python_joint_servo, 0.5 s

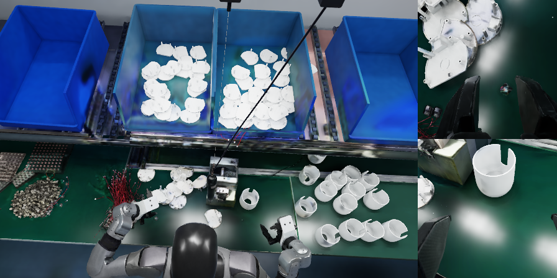R joints 14 -38 -65 -49 10 79 85, 171 -269 157, 73 35 -59, 39 -92 -6, 81. L joints 10 71 28 -39 -22 46 -68, 208 197 108, 34 -46 -82, -91 -39 -15, 27. Camera -112 -16 1117, 56 1 -83, 6 -100 3
right.servo_j([0.245, -0.662, -1.127, -0.849, 0.179, 1.381, 1.479])
right.gripper.move(0.081)
left.servo_j([0.167, 1.239, 0.492, -0.677, -0.381, 0.802, -1.185])
left.gripper.move(0.027)

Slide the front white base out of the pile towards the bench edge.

left.servo_j([-0.225, 1.406, 0.006, -0.582, -0.366, 0.693, -1.171])
left.gripper.move(0.026)
